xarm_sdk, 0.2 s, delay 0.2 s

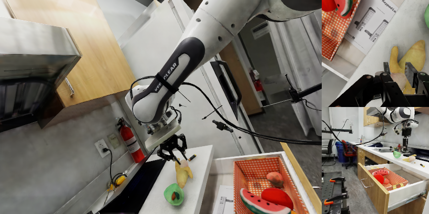R 707 57 103, -8 -16 -98, 77 62 -17, 27. Camera 361 455 378, 63 -77 -8, -72 -54 -44
arm.set_servo_cartesian([706.6, 57.2, 103.0, -170.4, 4.4, 129.5])
arm.set_gripper_position(269)

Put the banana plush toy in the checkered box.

arm.set_servo_cartesian([699.8, 73.8, 103.5, -167.8, 4.3, 124.9])
arm.set_gripper_position(273)
